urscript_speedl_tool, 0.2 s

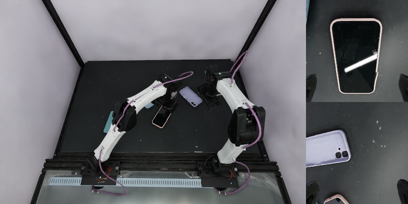R 271 815 497, -2 99 16, 40 16 -90, 93. L 43 861 475, -1 100 0, 86 0 -51, 93. Camera 940, -3 86 52, 100 3 0

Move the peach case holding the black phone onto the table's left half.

speedl(in_tool([0.000, 0.000, 0.000, 0.00, 0.00, 0.00]), a=5) # right
rq_move(1) # right
speedl(in_tool([0.002, -0.001, 0.054, 0.00, -0.01, 0.00]), a=5) # left
rq_move(0) # left
